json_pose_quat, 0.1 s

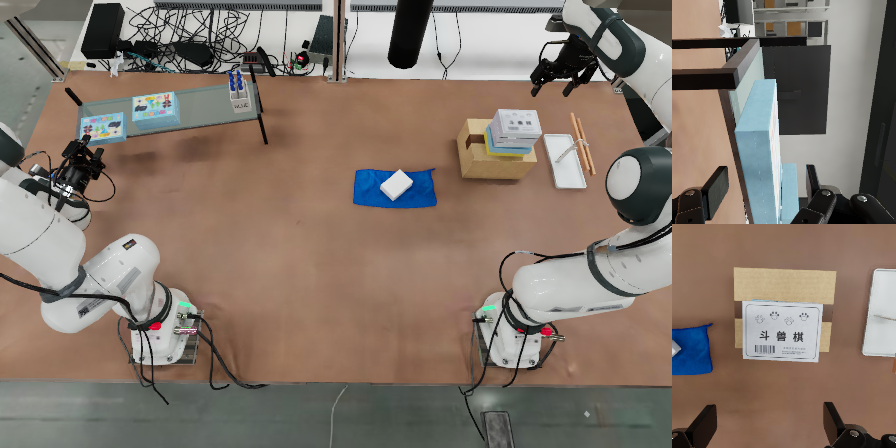R 533 -575 398, -11 2 -99, 4 -100 -2, 88. L 499 791 181, 98 -18 1, -1 -1 100, 68. Camera -204 25 1159, 40 -2 -91, 1 -100 2
{"right": {"position": [0.533, -0.575, 0.398], "rotation": [0.011, -0.998, -0.022, 0.055], "gripper": 0.088}, "left": {"position": [0.499, 0.791, 0.181], "rotation": [0.543, 0.543, 0.450, 0.456], "gripper": 0.068}}

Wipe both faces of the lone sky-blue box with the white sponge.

{"left": {"position": [0.515, 0.789, 0.175], "rotation": [0.545, 0.544, 0.453, 0.449]}}
